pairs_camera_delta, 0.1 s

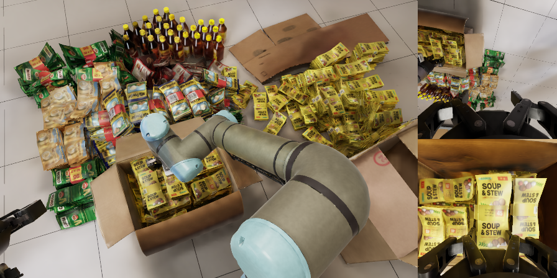R -139 96 998, 0 42 91, -93 34 -16, 63. L -398 160 567, -24 -3 97, -87 45 -20, 88. Camera 1247, 0 -42 -91

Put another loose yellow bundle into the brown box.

R: position x=+0 y=+6 z=+12 rotation rx=-0.1 ry=+0.0 rz=+0.0 grip=-40
